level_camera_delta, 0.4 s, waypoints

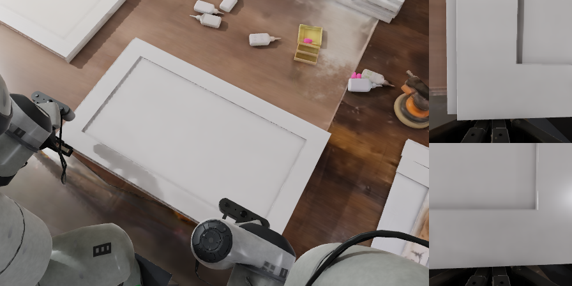R 47 934 85, 16 99 5, 86 -11 -50, 0. L -415 933 350, 17 99 1, 86 -14 -49, 1. Camera 955, 0 93 37, 100 0 0

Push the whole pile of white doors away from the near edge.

R517501522500502500500 L508500516501503500499
